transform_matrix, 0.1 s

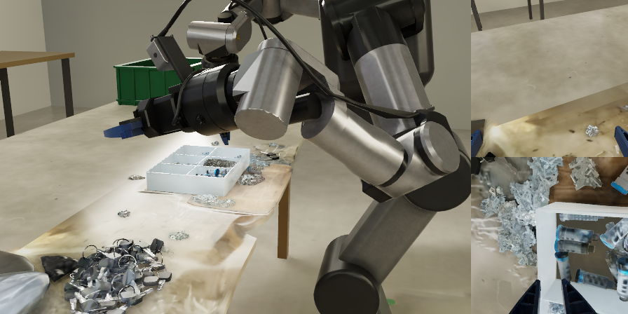R 346 -101 75, 2 -36 -93, -7 93 -36, 16. L 332 420 216, 89 -35 -29, -36 -93 0, 101. Camera -56 1169 401, 27 -92 -27, -96 -28 0
right matrix: -0.997 -0.069 0.016 0.346 -0.070 0.930 -0.361 -0.101 0.011 -0.361 -0.933 0.075; gripper: 0.016
left matrix: 0.273 -0.364 0.890 0.332 -0.108 -0.931 -0.348 0.420 0.956 -0.001 -0.294 0.216; gripper: 0.101

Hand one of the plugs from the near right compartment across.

right matrix: -0.992 -0.114 0.052 0.348 -0.125 0.911 -0.392 -0.099 -0.003 -0.396 -0.918 0.072
